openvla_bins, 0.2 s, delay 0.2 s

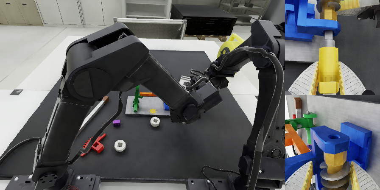R 166 4 686, -89 33 31, 45 68 57, 35. L 162 63 621, 16 7 99, 98 -15 -14, 18. Camera 522, 4 -76 -65

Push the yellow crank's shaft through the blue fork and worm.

128 128 128 128 128 128 99 128 127 130 128 128 128 0
